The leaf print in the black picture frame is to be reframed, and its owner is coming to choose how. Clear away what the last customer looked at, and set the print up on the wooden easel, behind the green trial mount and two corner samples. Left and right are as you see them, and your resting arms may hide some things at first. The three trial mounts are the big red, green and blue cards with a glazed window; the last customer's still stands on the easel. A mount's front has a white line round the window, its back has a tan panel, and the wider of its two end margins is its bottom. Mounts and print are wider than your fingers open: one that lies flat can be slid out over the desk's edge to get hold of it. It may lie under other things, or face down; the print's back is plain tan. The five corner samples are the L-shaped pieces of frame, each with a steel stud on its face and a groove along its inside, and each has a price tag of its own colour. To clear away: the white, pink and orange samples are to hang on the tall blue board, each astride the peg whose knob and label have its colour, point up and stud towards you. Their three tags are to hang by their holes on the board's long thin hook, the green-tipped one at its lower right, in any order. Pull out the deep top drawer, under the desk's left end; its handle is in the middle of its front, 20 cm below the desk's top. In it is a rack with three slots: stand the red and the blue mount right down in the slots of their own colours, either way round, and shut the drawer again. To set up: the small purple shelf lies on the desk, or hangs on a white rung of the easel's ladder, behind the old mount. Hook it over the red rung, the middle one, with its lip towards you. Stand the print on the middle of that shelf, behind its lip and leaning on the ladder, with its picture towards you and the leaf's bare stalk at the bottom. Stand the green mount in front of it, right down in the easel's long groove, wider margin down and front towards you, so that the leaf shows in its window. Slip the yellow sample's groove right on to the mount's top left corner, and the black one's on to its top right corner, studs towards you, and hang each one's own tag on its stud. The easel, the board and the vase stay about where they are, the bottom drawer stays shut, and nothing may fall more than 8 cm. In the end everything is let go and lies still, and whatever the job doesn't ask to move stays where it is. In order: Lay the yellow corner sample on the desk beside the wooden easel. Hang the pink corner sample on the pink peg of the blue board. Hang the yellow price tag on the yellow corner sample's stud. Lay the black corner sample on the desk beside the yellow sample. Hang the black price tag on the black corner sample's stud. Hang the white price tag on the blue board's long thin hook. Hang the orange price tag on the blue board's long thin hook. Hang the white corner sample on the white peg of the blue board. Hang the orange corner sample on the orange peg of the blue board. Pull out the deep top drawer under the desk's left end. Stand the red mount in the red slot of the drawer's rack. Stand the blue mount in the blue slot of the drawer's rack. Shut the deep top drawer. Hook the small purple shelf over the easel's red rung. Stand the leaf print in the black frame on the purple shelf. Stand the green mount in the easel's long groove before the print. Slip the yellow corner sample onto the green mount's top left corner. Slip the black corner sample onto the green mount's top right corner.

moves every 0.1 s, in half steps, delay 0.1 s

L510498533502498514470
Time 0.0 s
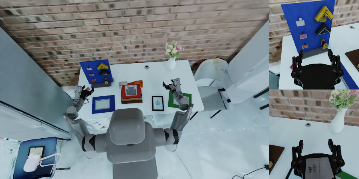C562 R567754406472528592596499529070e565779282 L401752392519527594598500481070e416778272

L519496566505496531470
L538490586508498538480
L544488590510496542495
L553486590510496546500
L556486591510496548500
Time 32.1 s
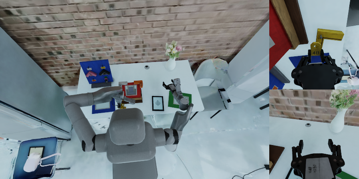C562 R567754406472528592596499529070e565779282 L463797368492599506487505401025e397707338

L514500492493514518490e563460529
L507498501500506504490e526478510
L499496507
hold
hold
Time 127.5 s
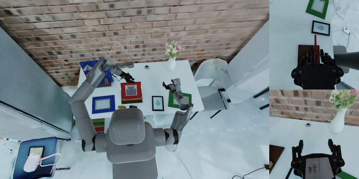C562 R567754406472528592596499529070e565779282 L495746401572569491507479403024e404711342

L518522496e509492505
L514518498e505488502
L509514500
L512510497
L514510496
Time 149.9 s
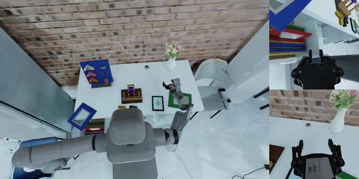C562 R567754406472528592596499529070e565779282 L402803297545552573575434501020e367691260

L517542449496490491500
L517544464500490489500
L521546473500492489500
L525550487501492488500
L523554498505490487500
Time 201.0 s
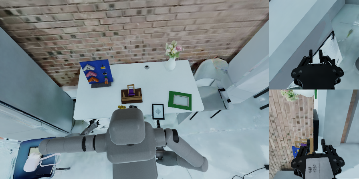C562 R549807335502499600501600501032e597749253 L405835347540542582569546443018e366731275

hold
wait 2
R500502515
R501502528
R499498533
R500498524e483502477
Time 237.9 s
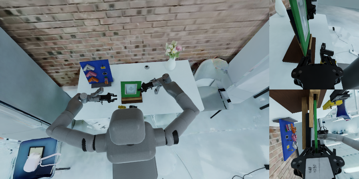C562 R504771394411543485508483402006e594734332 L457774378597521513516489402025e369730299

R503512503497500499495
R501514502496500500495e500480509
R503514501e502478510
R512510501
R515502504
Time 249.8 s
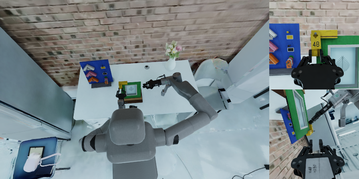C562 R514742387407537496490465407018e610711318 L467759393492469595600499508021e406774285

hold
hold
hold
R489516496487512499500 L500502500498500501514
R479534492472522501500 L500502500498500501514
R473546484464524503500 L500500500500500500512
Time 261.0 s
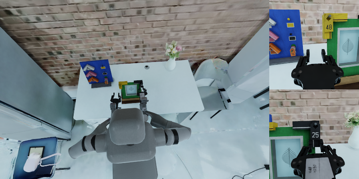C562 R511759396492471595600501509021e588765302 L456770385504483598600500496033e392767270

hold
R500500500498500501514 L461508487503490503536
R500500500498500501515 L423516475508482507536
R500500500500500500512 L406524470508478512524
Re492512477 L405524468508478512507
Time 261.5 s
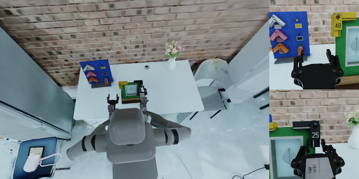C562 R511759396492472596600501509034e588766301 L444771381495478597600504506067e390765267

Re492512477 L444514481503488507500
R504504500 L482508495e502498484
R503508481 Le508504488
R504512461
R504518450
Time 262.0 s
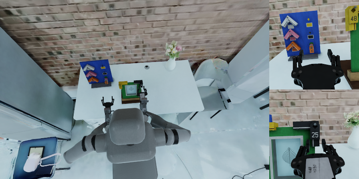C562 R511759394492471595600501509034e588766297 L437773379491477597599507511068e388763264

R503518453
R549508454510500487536e542472451
R597498452521502473536e574440445
R624498453524506465524
R621492452524504465507
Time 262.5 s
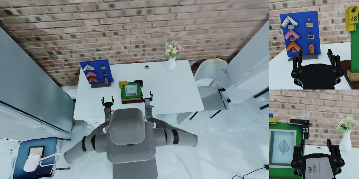C562 R524759382489462592599488507065e597760288 L437773379491477597599507511068e389763264

R572496474513502479500
R522504495502500490500
hold
hold
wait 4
L465516533494498516473
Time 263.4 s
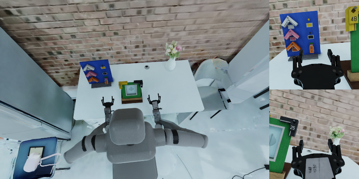C562 R536759377485456589597475505069e606749286 L437773379491476597599507511068e387762265

L430532569485496531473
L401532588480494539482
L398528590481496541500
L394524591479496542500
L390522591477494541500e478478534
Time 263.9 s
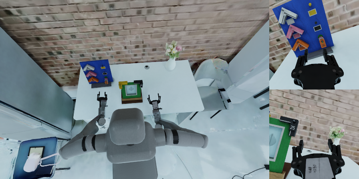C562 R536759377485456589597475505069e606749286 L417783398493493600592539509043e381757272

L386514588479496540500e482480534
L383516585478496538500
L385510580477494537500
L391504575476494535500
L434496543487496521500
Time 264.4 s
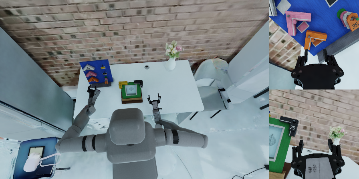C562 R536759377485456589597475505069e606749286 L391789419490514599573568498043e377752280

L472490517499498507500
hold
hold
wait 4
L498502514
L496504526
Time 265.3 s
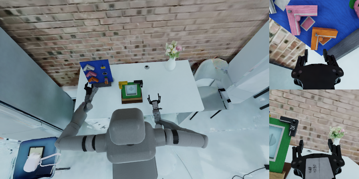C562 R536759377485456589597475505069e606749286 L387789422489514598571570498043e377751284

L499504531
L499502522
L499502518
L501502517
L502502514
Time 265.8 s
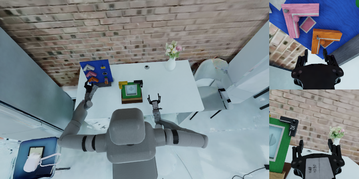C562 R536759377485456589597475505069e606749286 L386789427489514598571570498043e379753288

L502502514
L502502514
L502502514
L502500510
L502500505500500500460
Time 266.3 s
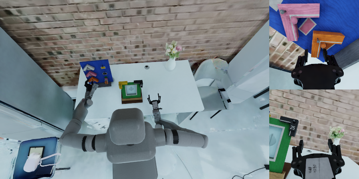C562 R536759377485456589597475505069e606749286 L386790430489514598571570498043e380754291

L503502503500500500460
L503502501499500498470
L503502501499500498479
L502500499500500500479
L502498499502500499479
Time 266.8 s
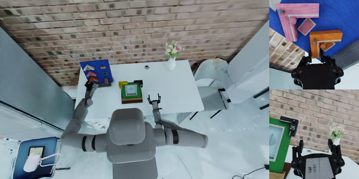C562 R536759377485456589597475505069e606749286 L386790430489514598571570498022e380754291

hold
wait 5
L501502502
L503502501
L500502500
L500502500
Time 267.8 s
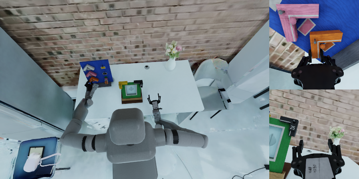C562 R536759377485456589597475505069e606749286 L387790430489514598571570498022e381754291

L500502500498500501517
L500502500498500501517
L500502500500500500514
hold
hold
hold
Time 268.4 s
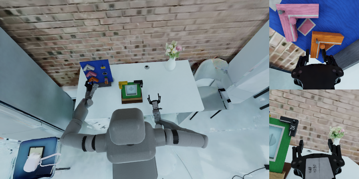C562 R536759377485456589597475505069e606749286 L386790430489514598572570498036e380754289

hold
L503498477
L506494454
L505490437498500501517
L505486432498500501517
L508482431498500501527
L508482435498500501518
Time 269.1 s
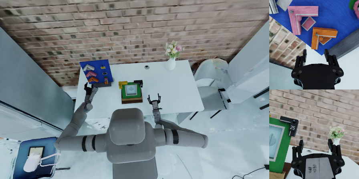C562 R536759377485456589597475505069e606749286 L388787416488514598572570499058e375749281

L507482447499502503511
L503486457
L502488466e490478474
L503490472e492484477
L503492477
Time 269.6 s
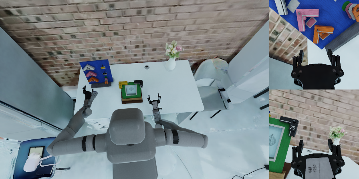C562 R536759377485456589597475505069e606749286 L389783407489513598571570498068e371742274

L501494482
L502494484
L500494485
L501494487
L501494488
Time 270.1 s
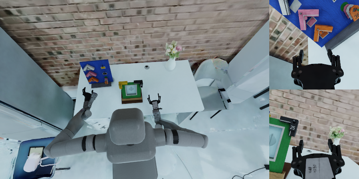C562 R536759377485456589597475505069e606749286 L390782402489514598571570498068e369738271

L502496490
L502496495
hold
hold
hold
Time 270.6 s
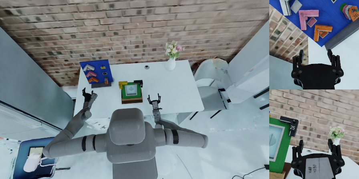C562 R536759377485456589597475505069e606749286 L390781401489514598571570498068e368737270

hold
hold
hold
hold
hold
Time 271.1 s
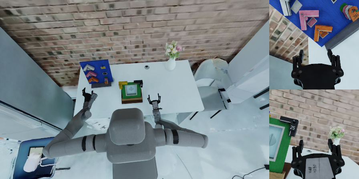C562 R536759377485456589597475505069e606749286 L390781401489514598571570498068e368737270

hold
hold
hold
hold
hold
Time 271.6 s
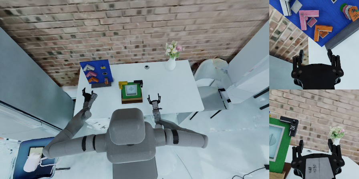C562 R536759377485456589597475505069e606749286 L390781401489514598571570498068e368737270

done
